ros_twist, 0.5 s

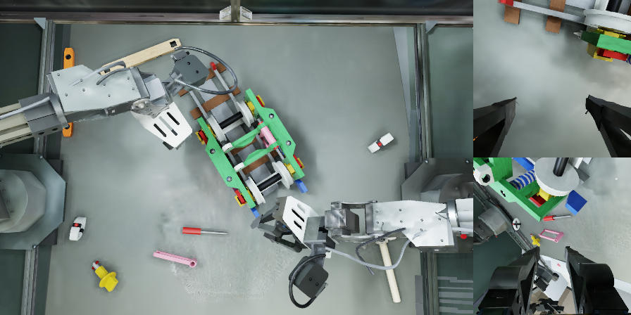R -49 -55 134, -13 74 -66, -50 -62 -60, 32. L 151 142 123, 1 -1 -100, -71 -70 0, 66. Camera -4 0 845, 13 -1 -99, 1 -100 1

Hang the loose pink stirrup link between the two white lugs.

right_twist: {linear: {x: -0.044, y: 0.065, z: -0.006}, angular: {x: 0.22, y: 0.47, z: -0.44}}
right_gripper: {position: 0.034}
left_twist: {linear: {x: 0.001, y: 0.000, z: 0.001}, angular: {x: 0.00, y: 0.00, z: 0.00}}
left_gripper: {position: 0.067}
